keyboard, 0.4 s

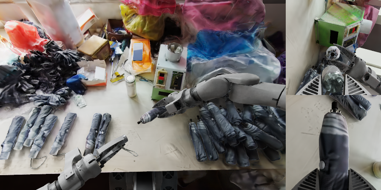R 87 651 258, -54 84 4, -48 -35 80, 48. L -89 590 91, 75 21 62, -1 -95 33, 37. Camera 798, 1 88 48, 100 -1 0

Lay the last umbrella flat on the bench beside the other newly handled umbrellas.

R> a2 r1 i1 q2 x43 L> x37
